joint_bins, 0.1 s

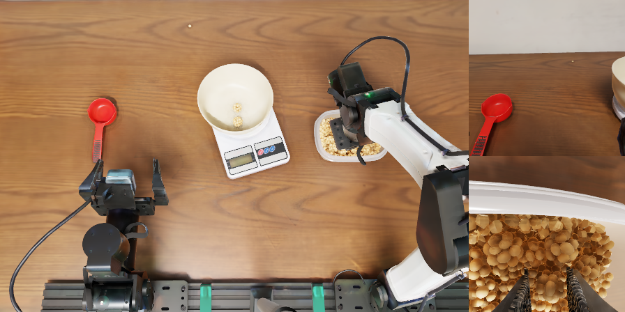R joints 14 103 65 -45 18 1, 345 -223 60, 19 -29 -94, 18 -93 32, 26. L joints 0 2 1 -7 0 2, 243 255 170, 99 2 -14, 1 -100 -3, 97. Camera 30 51 883, 31 0 -95, -1 -100 -1

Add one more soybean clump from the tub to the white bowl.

128 128 128 128 128 128 50 128 128 128 128 128 128 254
